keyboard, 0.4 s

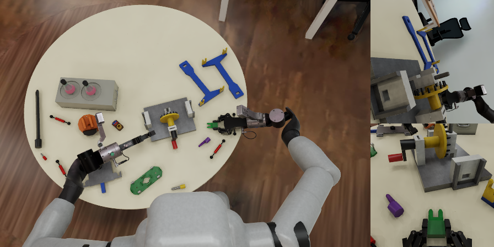R 116 1163 400, -94 34 2, 2 0 100, 25. L -161 1090 337, 84 23 50, 36 -91 -19, 37. Camera 1176, -2 94 33, 100 2 0

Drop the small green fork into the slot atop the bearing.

R> r51 w1 x25
